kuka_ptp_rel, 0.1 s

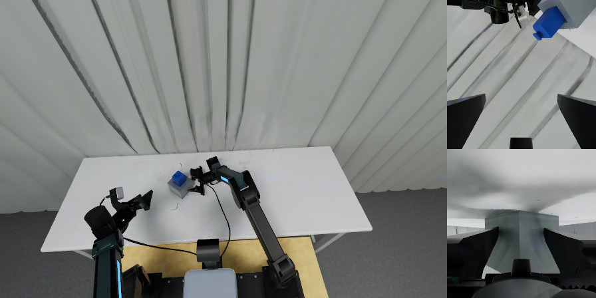R joints 25 159 115 -13 -56 -51, 461 118 28, -8 88 -47, -100 -8 2, 62. L joints 29 48 22 2 52 -22, 284 253 276, 87 -41 -26, 16 75 -65, 83. Camera -97 -37 1002, 64 -3 -77, -5 -100 0

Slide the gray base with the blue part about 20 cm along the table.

R: PTP_REL {A1 0.00, A2 0.09, A3 0.27, A4 -0.17, A5 0.00, A6 0.00}
R: GRIP(62.3)
L: GRIP(83.8)
